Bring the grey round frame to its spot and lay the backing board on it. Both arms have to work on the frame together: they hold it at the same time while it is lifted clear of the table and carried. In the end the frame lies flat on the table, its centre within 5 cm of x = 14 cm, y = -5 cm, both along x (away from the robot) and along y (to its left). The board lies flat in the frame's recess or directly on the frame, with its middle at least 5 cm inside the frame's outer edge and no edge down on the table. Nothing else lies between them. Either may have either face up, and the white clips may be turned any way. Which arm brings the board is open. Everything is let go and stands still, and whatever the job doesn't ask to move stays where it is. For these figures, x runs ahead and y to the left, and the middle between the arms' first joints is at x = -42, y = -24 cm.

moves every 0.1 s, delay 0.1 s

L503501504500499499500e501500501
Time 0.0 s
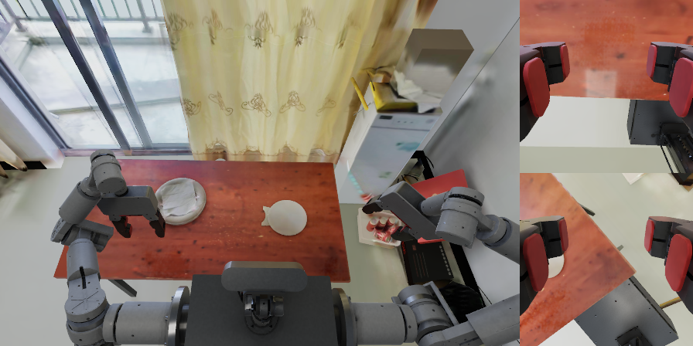C557 R615754365501595532572522434106e670668294 L399794371500600495600500498106e364730343

R502501499 L509504513501496498500e505502503
R502501499 L518507529503492497500e510504506
L524511544505489496500e515505508
L526514557506487495500e520506510
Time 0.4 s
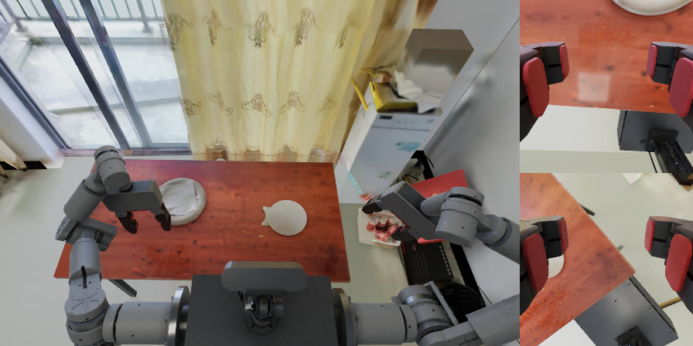C557 R615754365501595532572522434106e670668294 L405796379504600498600497506106e367731345

L523516566507486496500e524506511
L517518572508485498500e527506512
L509519575510486501500e530506512
L500520574510487504500e531505511
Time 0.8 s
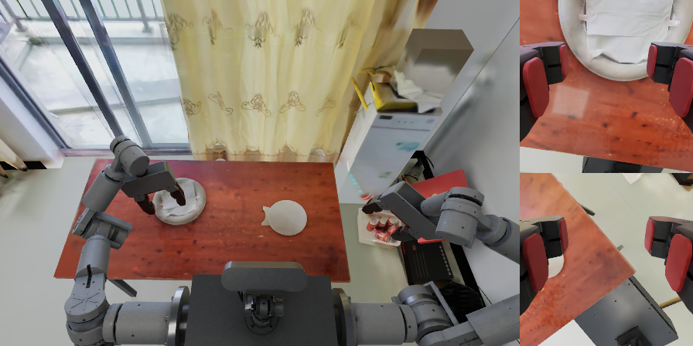C557 R615754365501595532572522434106e670668294 L413802408507599511596490526106e378733350

L493520570510489506500e531504510
L487518564510491508500e530504508
L484514556509493509500e528503506
L483511546508496510500e525502505
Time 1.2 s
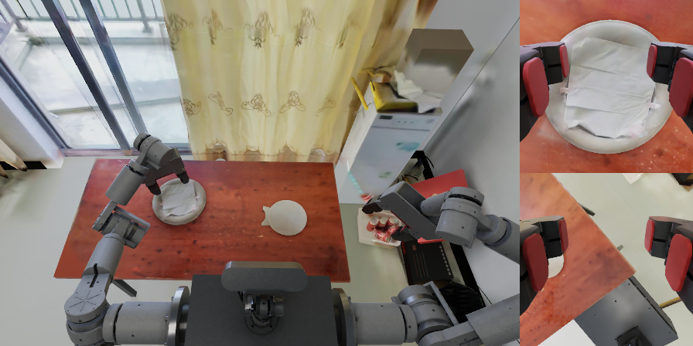C557 R615754365501595532572522434106e670668294 L410810437495596526592494539106e390735354

L485507536507498509500e520502503
L488505525505499507500e514502502
L492503514503499504500e508501501
L497502505e503500500
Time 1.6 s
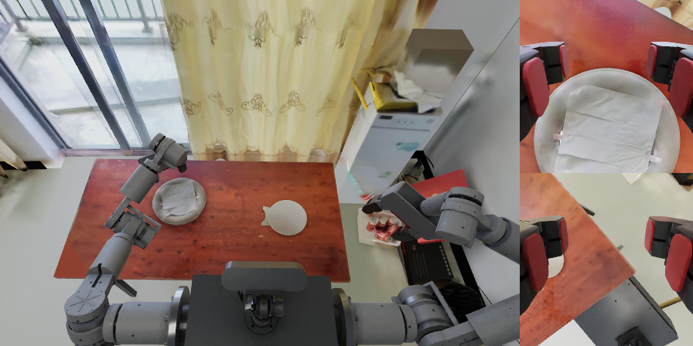C557 R615754365501595532572522434106e670668294 L405812451483592534591501542106e398735355

L499502500
L499503498
L499503498
L499502499
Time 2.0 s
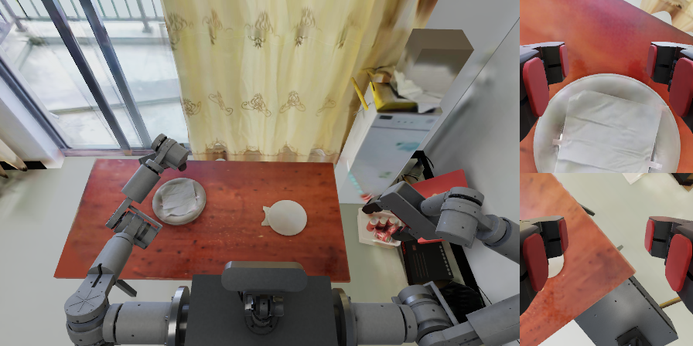C557 R615754365501595532572522434106e670668294 L405811452482592535591502542106e399735355

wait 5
L499506500
L499512500
L498515499
L498511500
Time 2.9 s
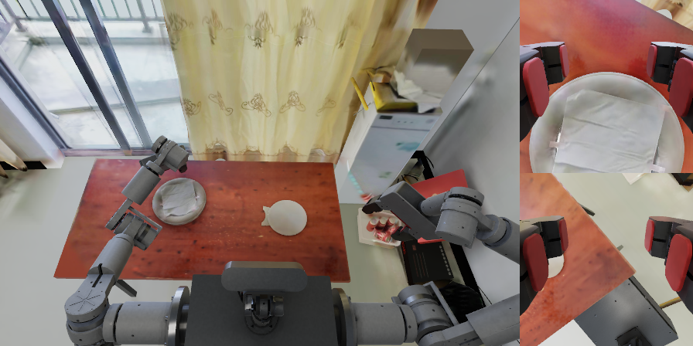C557 R615754365501595532572522434106e670668294 L405815452482592535591501542106e399737354

L499511499
L501513498
L501509498
L502506494
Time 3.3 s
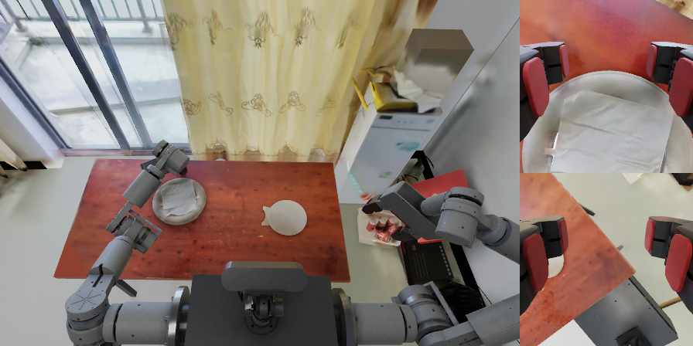C557 R615754365501595532572522434106e670668294 L404820451482592535591502542106e398740353

L504504492
L505502489
L505501488
L504501486
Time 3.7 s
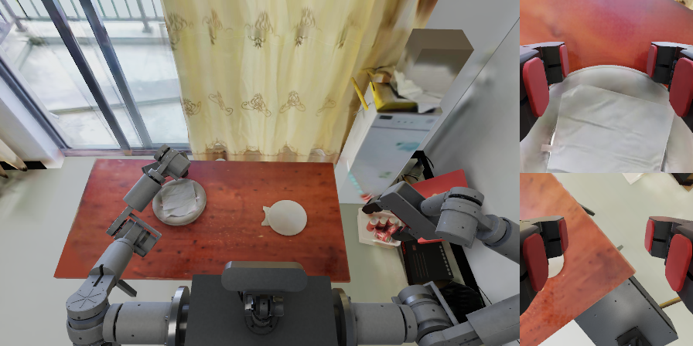C557 R615754365501595532572522434106e670668294 L406820448482592536591501542106e397743352

L504501486
L504501486
L503501488
L503501488
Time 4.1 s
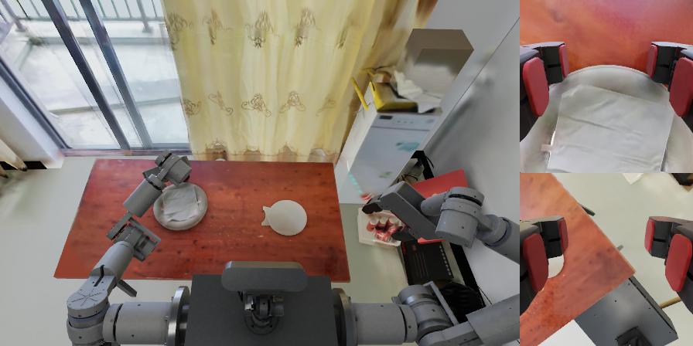C557 R615754365501595532572522434106e670668294 L408820443482592536590501543106e396747350

L504501487
L505501486
L504501486
L502501491
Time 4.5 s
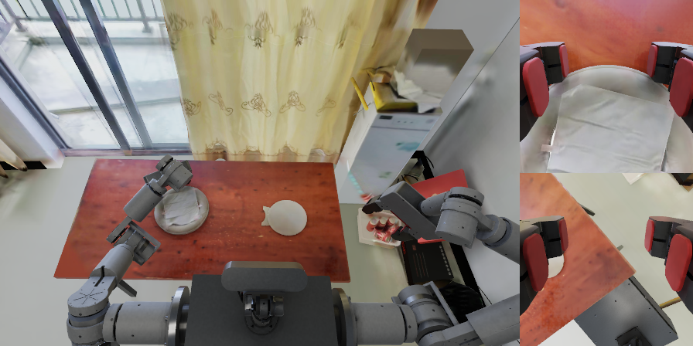C557 R615754365501595532572522434106e670668294 L410820438482592536590501543106e396750348

L502501490
L504500488
L505501486
L504501489
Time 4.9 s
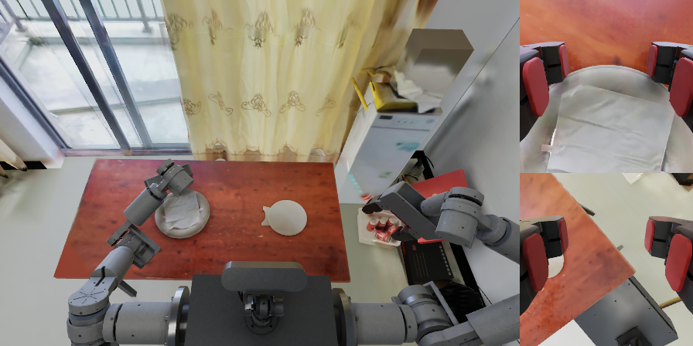C557 R615754365501595532572522434106e670668294 L411820434482592536590501543106e396752347

L496495496497497499500
L489489502495494498500
L486483502494490496500
L484481499493487495500
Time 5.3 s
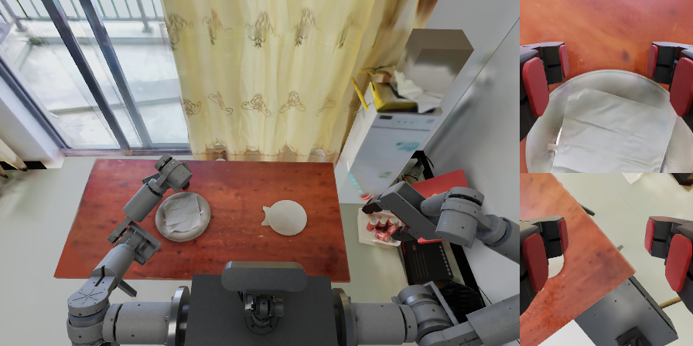C557 R615754365501595532572522434106e670668294 L408819431482594529588502548106e397748349

L486486496494488495500
L488493495495489496500
L490496496495490496500
L491498493495490495500
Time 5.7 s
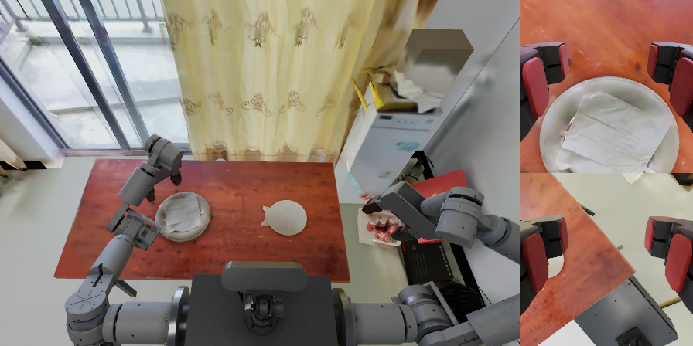C557 R615754365501595532572522434106e670668294 L402814430483597518578502563106e398738354

L491497492496489495500
L492499491496490496500
L492500491496491496500
L492500490497490495500
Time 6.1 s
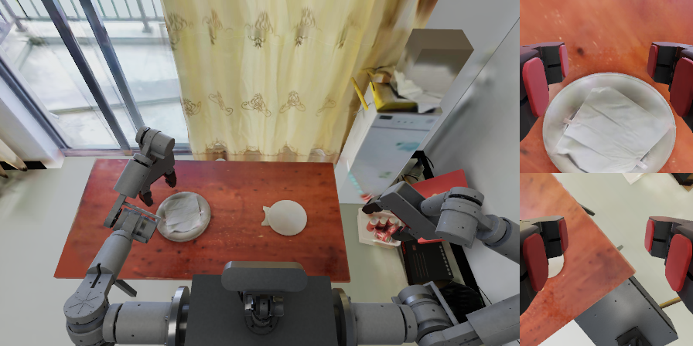C557 R615754365501595532572522434106e670668294 L399814426488599509568501573106e398732355

L492499489497489495500
L495499493498494497500
L497500495498495498500
L496500493498493497500e499497500
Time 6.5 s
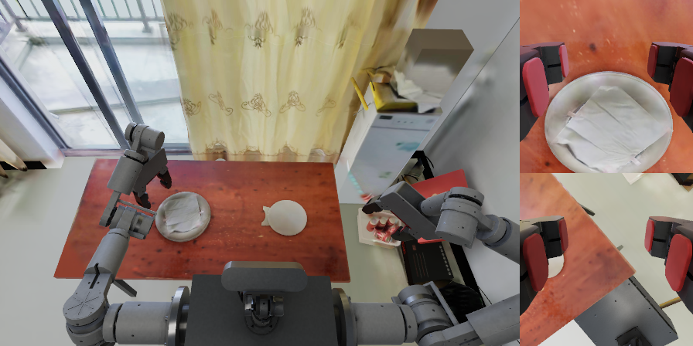C557 R615754365501595532572522434106e670668294 L396814422493600504558501581106e395729356

L496499492498492496500
L495500492498493497500
L497500495499495498500
L498500495499496498500
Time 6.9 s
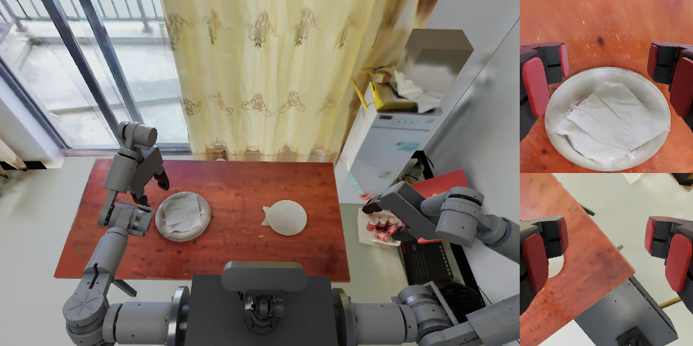C557 R615754365501595532572522434106e670668294 L395814419498600501550500586106e394728356

L497500494499495498500
L497500494499495498500
L498500494499495498500
L498500495499496498500
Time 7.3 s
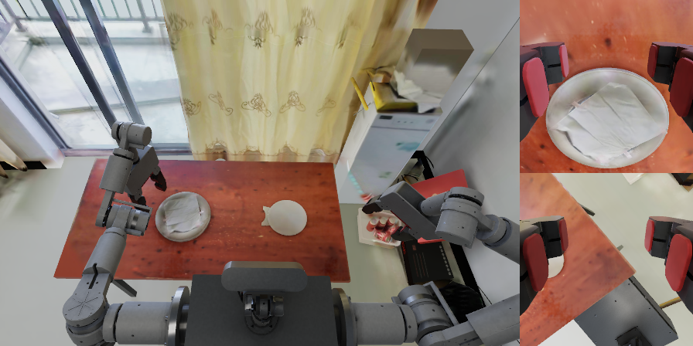C557 R615754365501595532572522434106e670668294 L393813418500600500544500590106e393728355

L498500496500497499500
L498500496500497499500
L499501497
L499500497499498499500
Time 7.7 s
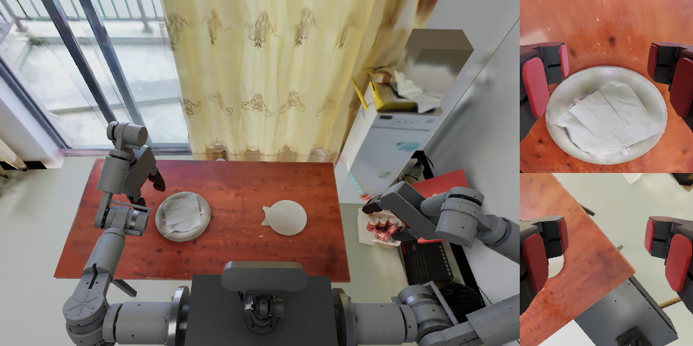C557 R615754365501595532572522434106e670668294 L393813416502600500540499592106e391729355

L499500497499497499500
L499501497
L499501498500498499500
L499501498
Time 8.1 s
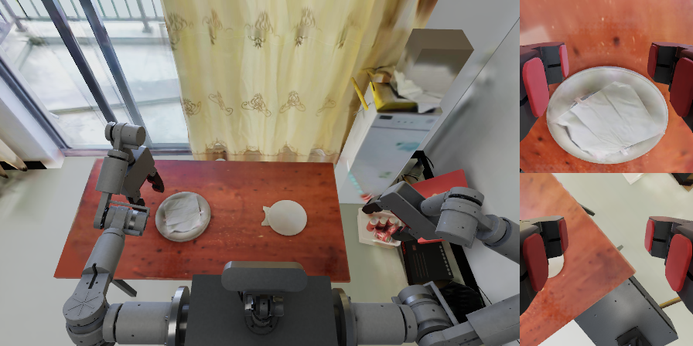C557 R615754365501595532572522434106e670668294 L392813415503600499537500593106e391730354

L499500497500498499500
L499500497
L499501497499498499500
L499501497
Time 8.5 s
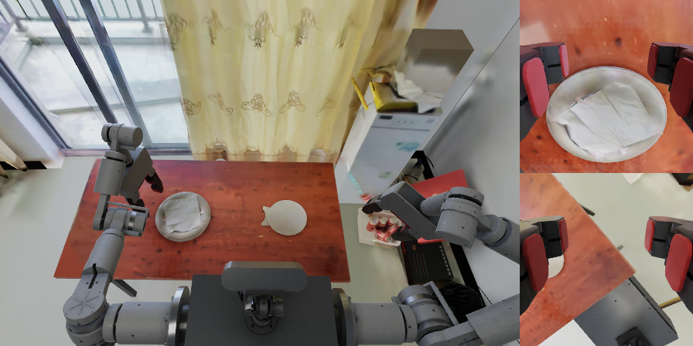C557 R615754365501595532572522434106e670668294 L392813414505600499534500594106e390731354

L499500498500498499500
L499500498
L499500498500498499500
L499500497499498499500
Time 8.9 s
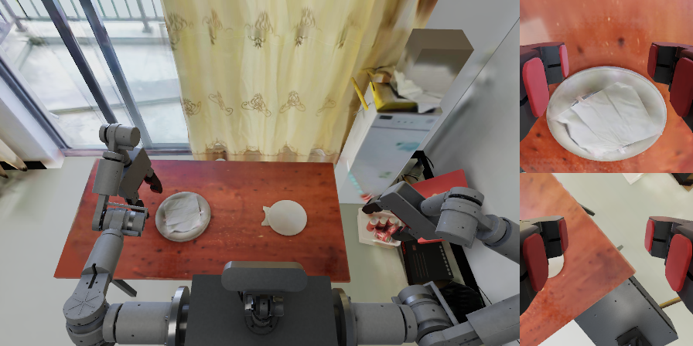C557 R615754365501595532572522434106e670668294 L392813413506600499532499595106e389731354

L500501498
hold
hold
hold
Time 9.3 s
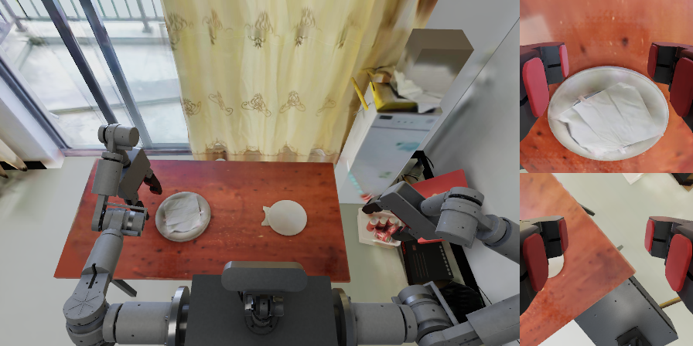C557 R615754365501595532572522434106e670668294 L391814412507600498530500595106e389731353

hold
R497502500e500500501
R487505500498498502500e498500506
R472510500495496506500e496500513
R457515500493495508500e493500519
R444518499492494511500e490500526
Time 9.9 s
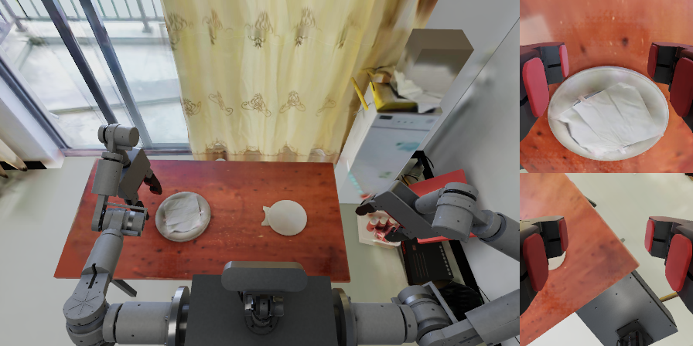C557 R608757365495596528573522435106e668668298 L391814412507600498530500595106e389731353

R433520497490493513500e489504531
R422522496488493516500e486507538
R412521495487494518500e484512542
R406518494487495520500e482517543
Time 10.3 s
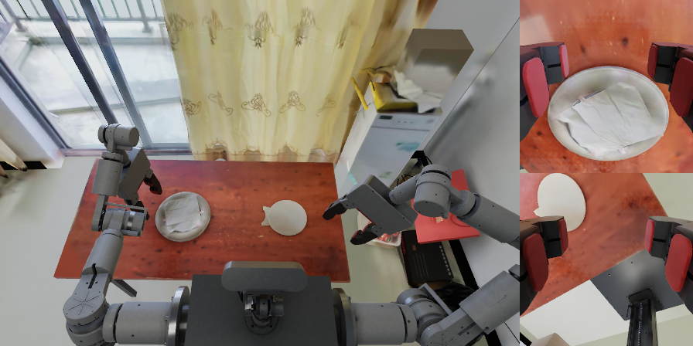C557 R578765365473596512574528438106e663671312 L391814412507600498530500595106e389731353

R399516493486496522500e480524546
R396513494485498524500e478532546
R395510497484501525500e477540545
R398507502484504525500e475547542
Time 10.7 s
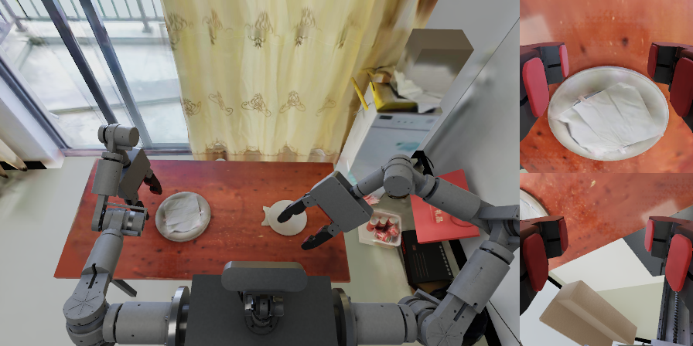C557 R535771363443582492565539434106e655682331 L391814412507600498530500595106e389731353

R402505508484507525500e474553537
R410505515484510523500e473557530
R419509521483513521500e472560524
R426515527483515520500e472564517
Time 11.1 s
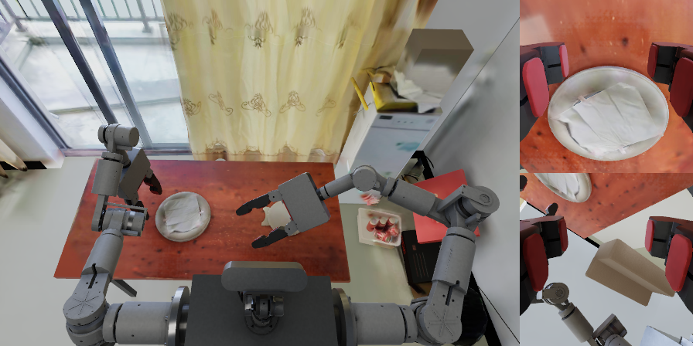C557 R495773369417553485541541419106e644704345 L391814412507600498530500595106e389731353

R437522531483517518500e473565509
R449527533484518514500e474561502
R459534533485518511500e475558496
R469541529486518509500e477554491
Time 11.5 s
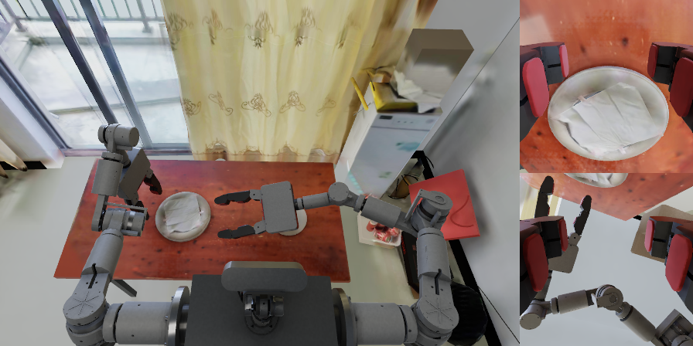C557 R471783382404530498510526404106e633730348 L391814412507600498530500595106e389731353

R477545525486517506500e479548487
R484547520487515504500e480542486
R489544515489513503500e483535485
R494539510491511501500e487528487
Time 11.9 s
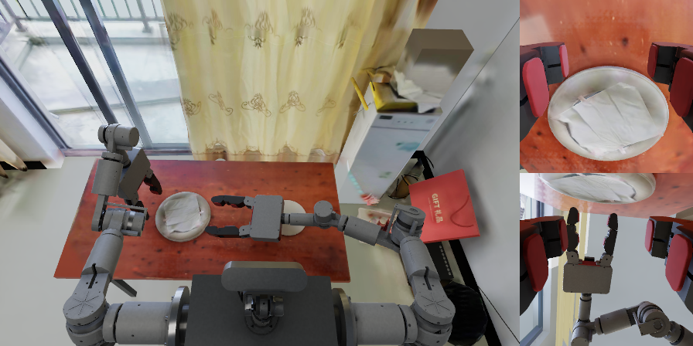C557 R462802393404523516485508401106e624749344 L391814412507600498530500595106e389731353

R496529505493508500500e491519490
R499517503496504500500e495511494
R499506500e498504497
hold
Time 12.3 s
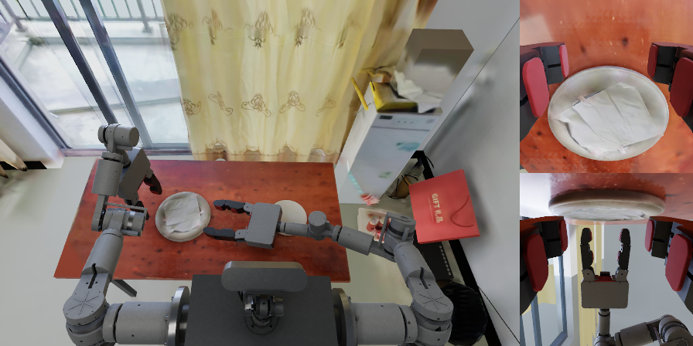C557 R461812395406524524476500403106e621756340 L391814412507600498530500595106e389731353

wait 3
R498505500 L501504500
R496510500 L503507499
R495511499 L504508499501499500500
R495509498 L503508499
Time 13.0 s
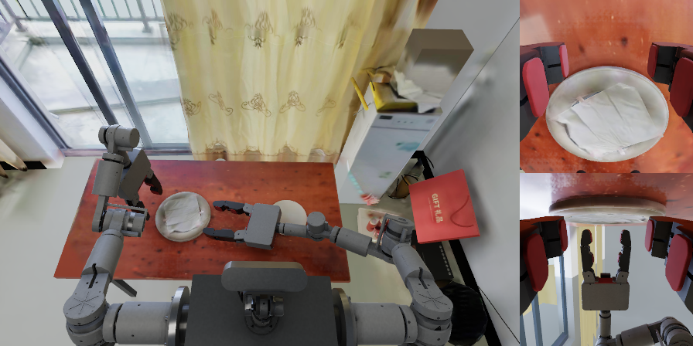C557 R460815395406524524475499403106e619758339 L392815413507600498530499595106e389732353

R496507499 L502507498
R497507499 L502506499
R498507500 L502507499
R499507500 L501507499
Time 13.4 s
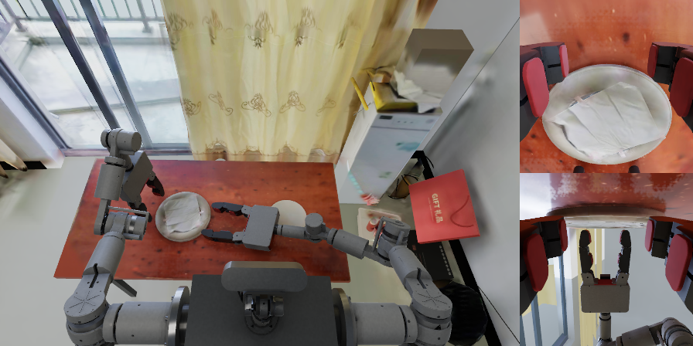C557 R458818395406524524475499403106e616761337 L394818412507600499530499596106e389736352

R499506500500501501500 L501506500
R499506500 L501505500
R497505500 L502503499
R496502500 L503502499
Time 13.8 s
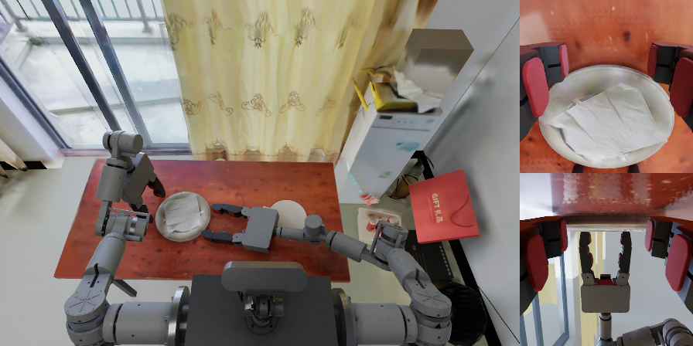C557 R458821395406523525474499403106e615764335 L394820412507600499529499596106e389738352

R496501500 L504502499
R497501501 L504502499
R498501501 L503501499
R497500500 L502501499
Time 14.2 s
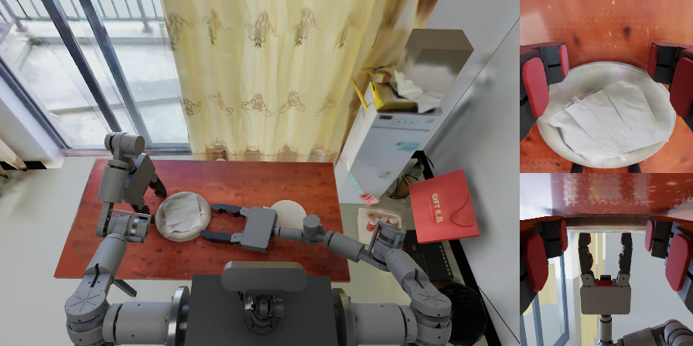C557 R456821395406523525474499403106e613764335 L396821412507600499529499596106e390739351

R497500500 L502500499
R497500501 L502500499
R498500501 L502500499
R498500501 L503500499
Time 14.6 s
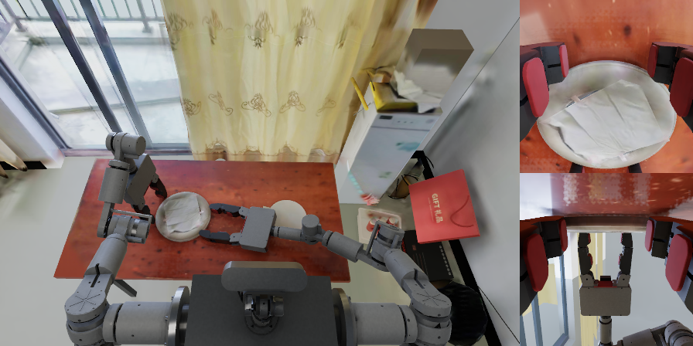C557 R455821396406523525474499403106e612764335 L396821411507600499529499596106e391739351

R498500501 L502500500
R498499500 L502500500
R498499500 L503500499
R498499500 L503500499
